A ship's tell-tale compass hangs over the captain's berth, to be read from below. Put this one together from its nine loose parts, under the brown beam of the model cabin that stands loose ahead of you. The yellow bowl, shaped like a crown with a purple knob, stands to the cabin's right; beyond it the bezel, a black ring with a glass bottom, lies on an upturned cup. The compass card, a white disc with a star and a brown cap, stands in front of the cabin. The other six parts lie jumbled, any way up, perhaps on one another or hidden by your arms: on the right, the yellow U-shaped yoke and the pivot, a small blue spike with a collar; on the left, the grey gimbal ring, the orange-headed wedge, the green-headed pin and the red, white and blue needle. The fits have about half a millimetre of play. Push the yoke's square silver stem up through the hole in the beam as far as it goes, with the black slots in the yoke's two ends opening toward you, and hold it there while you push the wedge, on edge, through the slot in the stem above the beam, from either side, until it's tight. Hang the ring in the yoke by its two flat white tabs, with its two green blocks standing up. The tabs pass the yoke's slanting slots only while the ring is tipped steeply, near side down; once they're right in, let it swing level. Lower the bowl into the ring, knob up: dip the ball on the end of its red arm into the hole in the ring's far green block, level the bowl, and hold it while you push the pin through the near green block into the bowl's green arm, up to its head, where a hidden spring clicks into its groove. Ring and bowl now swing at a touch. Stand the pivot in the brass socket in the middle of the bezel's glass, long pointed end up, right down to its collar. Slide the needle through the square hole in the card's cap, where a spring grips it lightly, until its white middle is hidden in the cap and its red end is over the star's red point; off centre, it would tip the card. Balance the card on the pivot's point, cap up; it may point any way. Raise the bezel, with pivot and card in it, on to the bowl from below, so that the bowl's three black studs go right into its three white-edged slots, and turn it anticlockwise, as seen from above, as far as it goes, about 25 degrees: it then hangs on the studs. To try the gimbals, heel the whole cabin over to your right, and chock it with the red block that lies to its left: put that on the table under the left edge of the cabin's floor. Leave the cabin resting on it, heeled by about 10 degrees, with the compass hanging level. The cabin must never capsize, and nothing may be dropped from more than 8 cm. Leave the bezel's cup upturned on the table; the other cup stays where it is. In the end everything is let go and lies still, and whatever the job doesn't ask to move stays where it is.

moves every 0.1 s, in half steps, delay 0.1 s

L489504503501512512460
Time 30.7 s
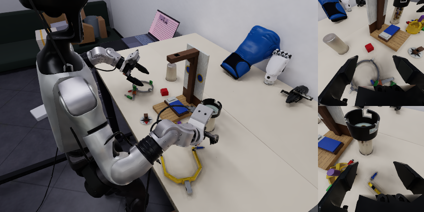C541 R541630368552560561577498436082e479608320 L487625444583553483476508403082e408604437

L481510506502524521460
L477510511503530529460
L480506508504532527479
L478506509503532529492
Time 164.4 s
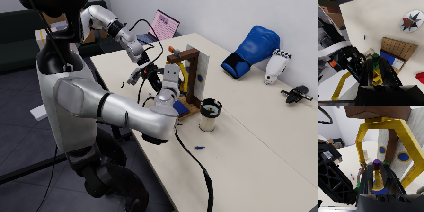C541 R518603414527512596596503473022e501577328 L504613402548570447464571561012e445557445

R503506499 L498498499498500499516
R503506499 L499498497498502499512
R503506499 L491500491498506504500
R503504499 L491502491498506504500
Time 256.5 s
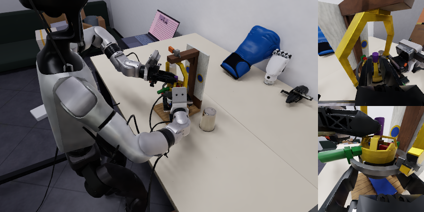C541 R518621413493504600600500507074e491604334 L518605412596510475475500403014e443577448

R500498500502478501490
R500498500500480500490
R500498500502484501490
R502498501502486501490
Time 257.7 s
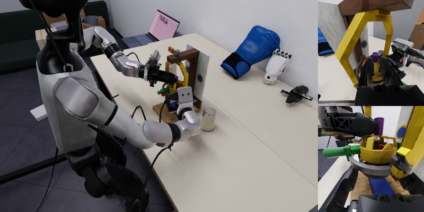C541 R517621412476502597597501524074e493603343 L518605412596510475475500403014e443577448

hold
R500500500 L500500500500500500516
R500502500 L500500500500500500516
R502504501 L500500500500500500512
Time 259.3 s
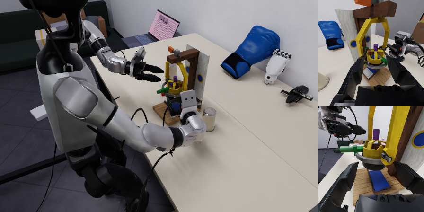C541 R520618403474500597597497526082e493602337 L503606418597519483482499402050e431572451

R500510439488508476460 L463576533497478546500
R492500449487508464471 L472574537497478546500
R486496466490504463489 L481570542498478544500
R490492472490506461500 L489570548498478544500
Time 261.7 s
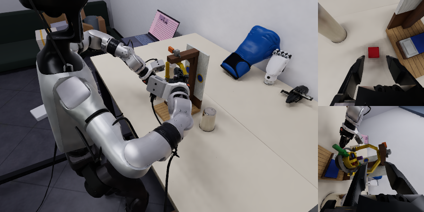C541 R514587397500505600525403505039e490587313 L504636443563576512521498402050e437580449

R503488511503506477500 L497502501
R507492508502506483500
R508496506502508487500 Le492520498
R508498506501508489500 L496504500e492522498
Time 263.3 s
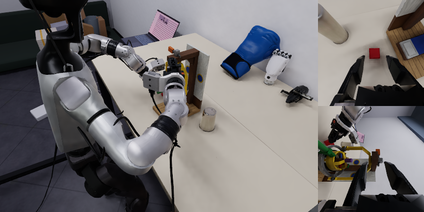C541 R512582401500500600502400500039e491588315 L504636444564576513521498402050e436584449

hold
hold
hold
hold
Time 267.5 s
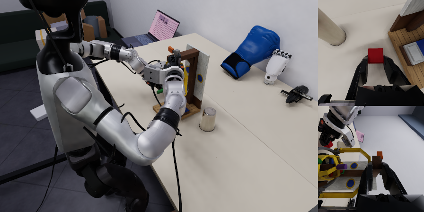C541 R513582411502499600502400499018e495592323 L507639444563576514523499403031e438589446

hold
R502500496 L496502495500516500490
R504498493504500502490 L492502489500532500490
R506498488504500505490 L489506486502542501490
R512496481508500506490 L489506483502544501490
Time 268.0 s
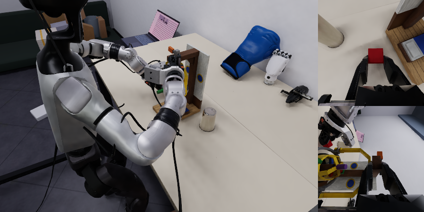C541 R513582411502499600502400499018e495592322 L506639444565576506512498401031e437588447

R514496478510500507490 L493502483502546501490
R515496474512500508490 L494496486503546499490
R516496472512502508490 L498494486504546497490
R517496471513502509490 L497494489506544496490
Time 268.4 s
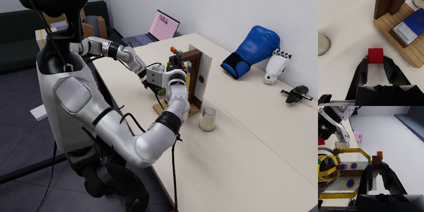C541 R515581407502494600505400494018e494592321 L504641440562577488485497401031e436586448

R517498471513500509490 L498494490505544496490
R517498471513500509490 L496494491505544496490
R517498471512500508490 L497496492504546497490
R516500472512500508490 L497494492504546497490
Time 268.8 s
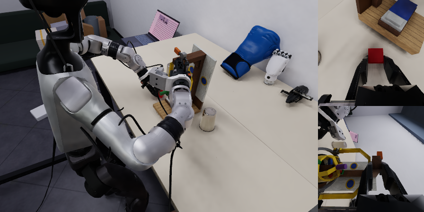C541 R518581403502487599509401487018e493592319 L502642437557577472459497409031e436585449

R515500474510500507490 L497496492504544497490
R515502476509500509490 L496496487504546497490
R513502480507502508490 L496496487505546496490
R511502483507502508490 L497496487505546496490
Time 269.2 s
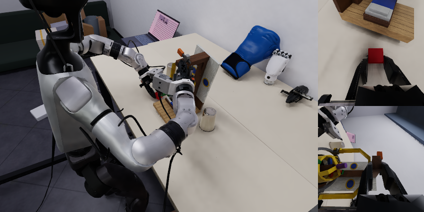C541 R520580399502481598512403481018e492592319 L500643435548577458436497423031e438585448

R506502488504502505490 L497496489504546497490
R505502491 L496494491504546497490
R503502495 L501496494504530497490
R503502495 L508498493504516497490
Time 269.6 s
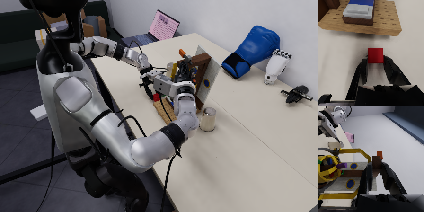C541 R520580398503480598514403479018e492592318 L498643431535577446418498443031e441586447

R503502495 L513500491502508496490
R503502495 L513500491502506496490
L514500494502506496490
L511498497
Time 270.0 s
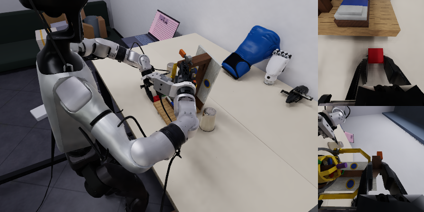C541 R521580398504479598514403479018e492592318 L499645429533576444415498448031e443587445

L509494500
L508492502
L508492502
L507492504
L508492502
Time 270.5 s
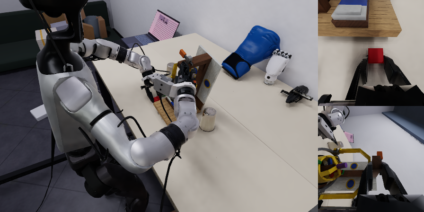C541 R521580397504479598514403478018e491592318 L500645429532576444414498448031e443588445

L506494501
L504496502
hold
hold
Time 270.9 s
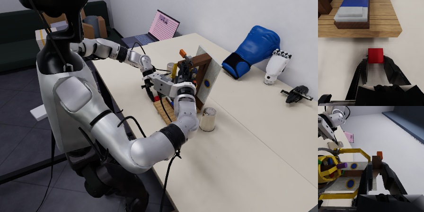C541 R521580397504479598514403478018e491592318 L500645429532577445414499449031e444587445

L505500496
L507502490499502497490
L510502485
L513502484
L512500486
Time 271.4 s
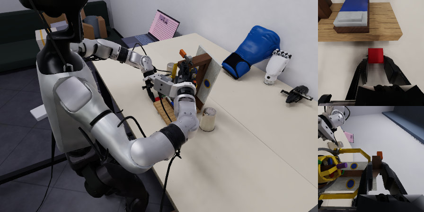C541 R521580397504479598515403478018e491592318 L501645427532576444413500450031e445588444

L510502485
L511502483
L510502480
L507500486
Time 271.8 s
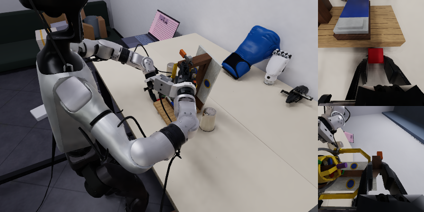C541 R521580397504479598515403478018e491592318 L503645424533576444413500450031e446588443

L503500495
hold
R498500504
R496500507496500498490
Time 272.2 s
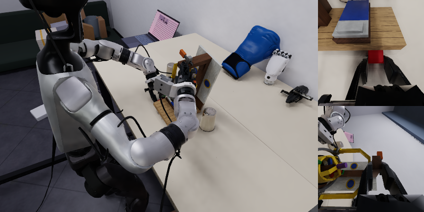C541 R521580397504479598515403478018e491592318 L504645424533576444413500450031e447588443

R494500512
R493500514493500496490
R493500514495500497490
R494500512495498497490
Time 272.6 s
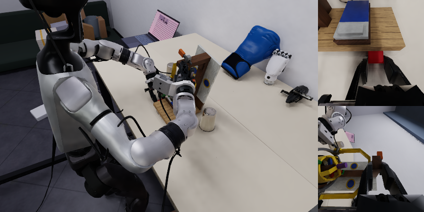C541 R520580399504481598513403481018e492592318 L504645423533576444414500450031e447588443

R495500509
R497500505
hold
hold
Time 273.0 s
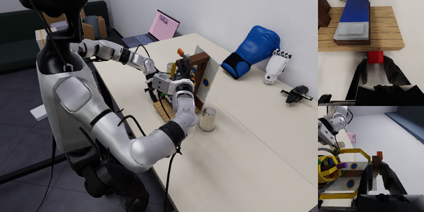C541 R519580400503483598513402482018e492592318 L504645423532577444414500450031e447588443

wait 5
R497500501500500500516 L501498498500500500516
R497500501500500500516 L501498498500500500516
R497500501501500498513 L501498498500500500513
R501490498 L497504505
R501492498 L497504505
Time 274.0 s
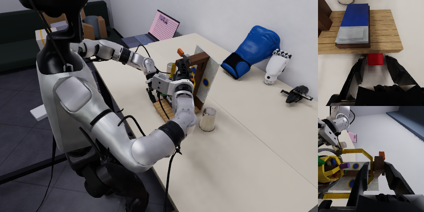C541 R519582400503484599513402484033e492592318 L504644423533576444413500450046e447588443

R501494498 L497504505
L498504504
L498502504
hold
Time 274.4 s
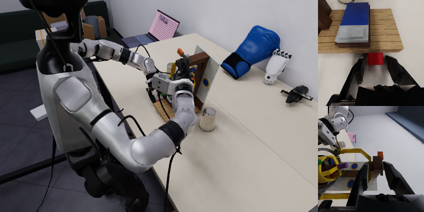C541 R519581400503483599512402483033e492592318 L504645423532576444414500450046e447587443

R501504485 L493490510
R500506469 L487476520
R501508458 L486468520
R501504462 L490468511
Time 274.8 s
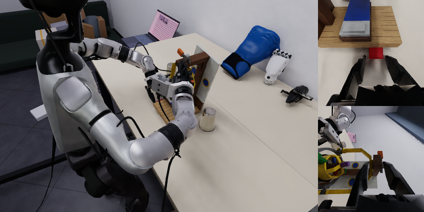C541 R519582397503483599513402483033e491592317 L503643426533577446414501449046e445586444

R502502470 L492474507
R503500481 L495482502
R505502482 L497484501
R505504482 L496484503
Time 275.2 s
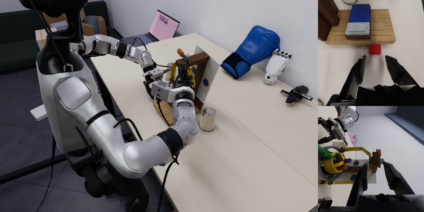C541 R519582392502482598513402482033e489590314 L501639428532577445414500449046e443584446

R506506480 L497484505
R505504482 L497484505
R503504481 L497482505
R504504484 L497484505
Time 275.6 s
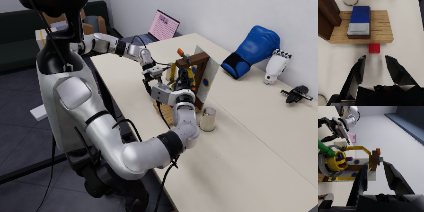C541 R519582390502482598513402482033e488590313 L500637430532577445414500449046e442582447

R504504488 L498490499
R505502494 L502494496
R505504496 L502494496
R506504496 L502494496
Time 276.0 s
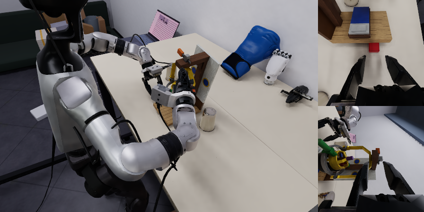C541 R519583388502482598513402482033e488589312 L500636430532577445414500450046e442582447

R504502497 L502496496
R504502497 L503496499
hold
hold
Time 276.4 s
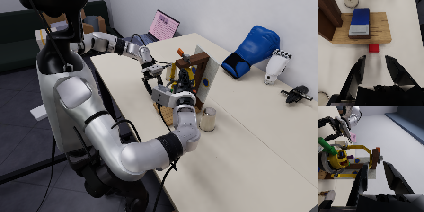C541 R519583388503483598512402483033e488589312 L500635430532577444414500450046e442582447

hold
hold
hold
hold
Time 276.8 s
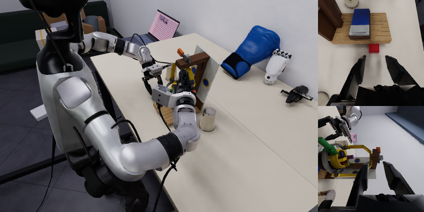C541 R519583388503483599512402483033e488589312 L500635430532577444414500450046e442581447

hold
hold
hold
hold
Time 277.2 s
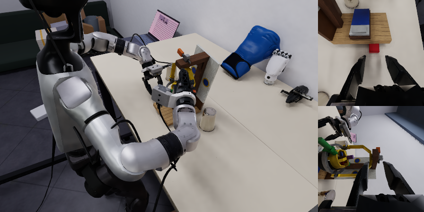C541 R519583388503483598512402483033e488589312 L500635430532577444414500450046e442581447

hold
hold
hold
hold
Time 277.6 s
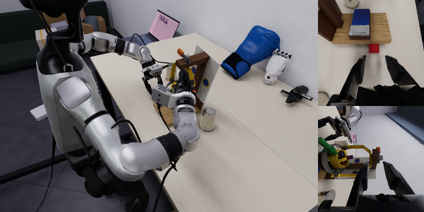C541 R519583388503483598512402483033e488589312 L500635430532576444414500450046e442581447

done
